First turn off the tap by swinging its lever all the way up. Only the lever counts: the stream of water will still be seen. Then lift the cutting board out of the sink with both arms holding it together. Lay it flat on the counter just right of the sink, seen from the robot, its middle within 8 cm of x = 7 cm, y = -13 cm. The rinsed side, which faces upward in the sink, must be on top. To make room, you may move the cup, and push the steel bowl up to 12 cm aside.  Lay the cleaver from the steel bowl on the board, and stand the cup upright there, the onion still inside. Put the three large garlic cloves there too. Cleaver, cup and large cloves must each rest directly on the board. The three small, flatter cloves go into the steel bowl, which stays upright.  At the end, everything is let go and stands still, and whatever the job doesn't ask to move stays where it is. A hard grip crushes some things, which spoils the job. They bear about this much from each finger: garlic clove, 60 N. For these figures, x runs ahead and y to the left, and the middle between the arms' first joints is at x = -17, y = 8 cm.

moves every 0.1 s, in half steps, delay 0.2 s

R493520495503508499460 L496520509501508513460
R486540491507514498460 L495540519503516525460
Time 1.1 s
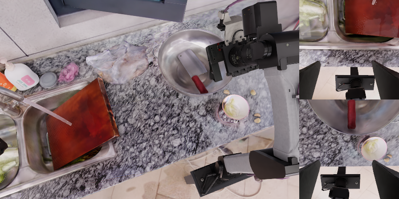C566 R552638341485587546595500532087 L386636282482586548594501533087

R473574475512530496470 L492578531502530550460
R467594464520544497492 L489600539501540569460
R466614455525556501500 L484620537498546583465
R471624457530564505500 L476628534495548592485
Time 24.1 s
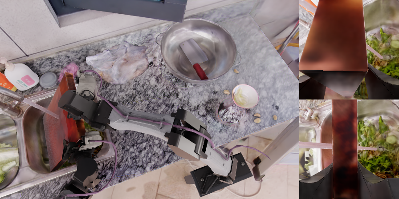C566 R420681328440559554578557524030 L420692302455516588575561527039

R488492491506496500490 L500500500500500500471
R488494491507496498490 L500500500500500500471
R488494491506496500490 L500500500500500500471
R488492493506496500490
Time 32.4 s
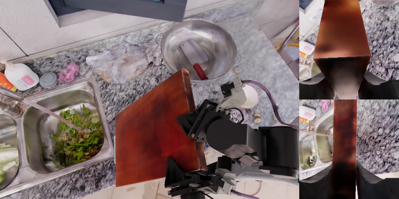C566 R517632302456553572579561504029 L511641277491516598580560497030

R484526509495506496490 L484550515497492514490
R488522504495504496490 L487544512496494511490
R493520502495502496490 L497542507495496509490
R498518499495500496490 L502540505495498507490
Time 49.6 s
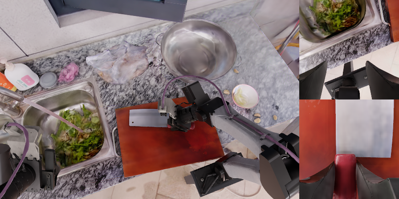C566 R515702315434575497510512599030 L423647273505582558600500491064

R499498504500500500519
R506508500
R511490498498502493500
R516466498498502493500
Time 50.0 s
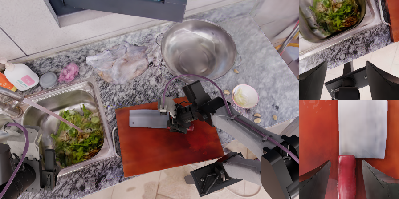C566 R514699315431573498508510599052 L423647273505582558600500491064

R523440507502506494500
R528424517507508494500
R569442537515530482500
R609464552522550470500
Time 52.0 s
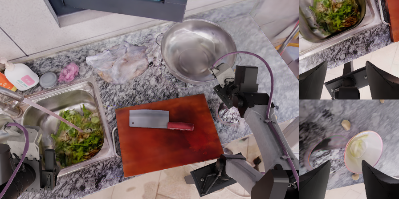C566 R578686343513581558579457543052 L423647273505582558600500491064

R515524482493510497500
R509516488494506498500
R504506495
R501504498
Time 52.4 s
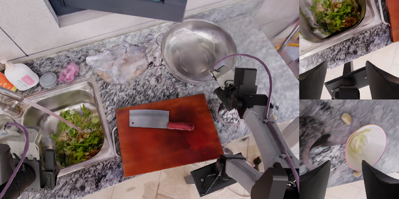C566 R581689340517582554580456542052 L423647273505582558600500491064

hold
hold
hold
hold
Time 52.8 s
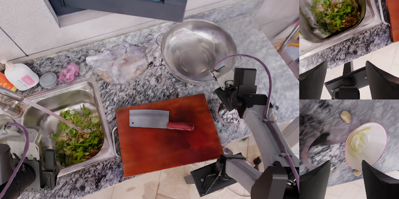C566 R581690340518583554580456541052 L423647273505582558600500491064

hold
R505520504500500500478
R512540507500500500478
R519552505497500501488
R519550505
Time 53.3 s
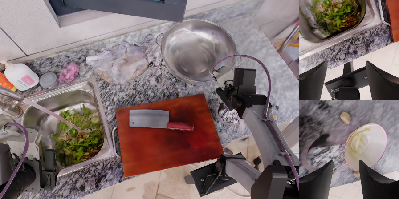C566 R582692341518582555580456540031 L423647273505582558600500491064

R516544508498494499500
R512540509498492499500
R505526504497492501500
R501512503497492501500
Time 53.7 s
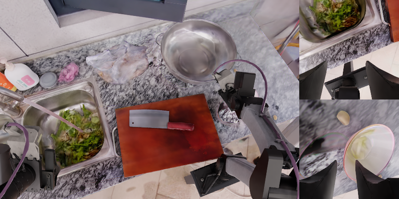C566 R586701342520582553581456538030 L423647273505582558600500491064

R498500506502492501500
R496498505502494501500
R497498503500494500500
R497498503500494500500
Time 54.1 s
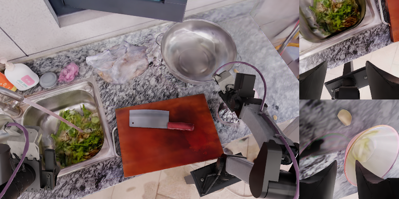C566 R586702342519583553581456539030 L423647273505582558600500491064

R497498503
R497498503
hold
hold
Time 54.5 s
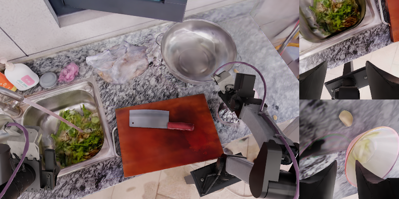C566 R586702342518583553580456541030 L423647273505582558600500491064

hold
R501498503502500501470
R501498503502500501470
R502498501502500501487
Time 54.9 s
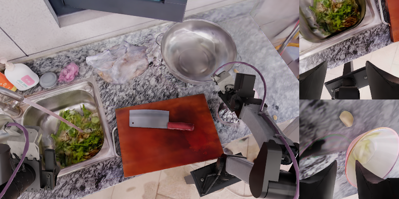C566 R586702342518583553580456541022 L423647273505582558600500491064

hold
hold
hold
R500474500
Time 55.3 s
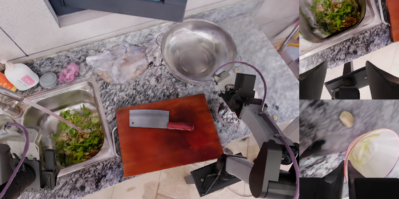C566 R586702342517583553580456541005 L423647273505582558600500491064

R500450500
R486418492503498499496
R475388499511494498496
R439382481518486498496
R404394459520478499496
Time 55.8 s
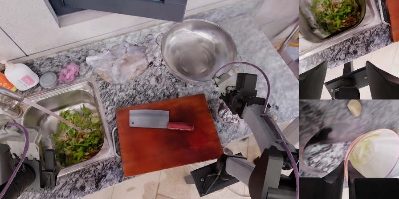C566 R584699337515587547580461545005 L423647273505582558600500491064

R387420438515472499496
R390436430515472499496
R393452427513458499496
R396462426513446501496
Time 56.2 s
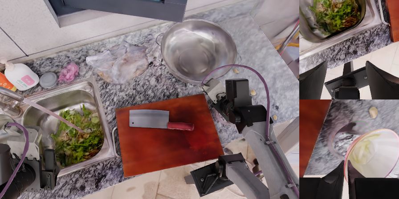C566 R567686326505586551570461559005 L423647273505582558600500491064

R393472421513436501496
R388482412508432501496
R392490414508432501496
R398494418507436503496
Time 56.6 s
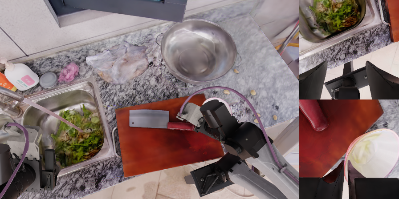C566 R544682308478584550535459584005 L423647273505582558600500491064

R405500423507450503496
R404506425506460500496
R404516427506464500496
R403520429507466503496
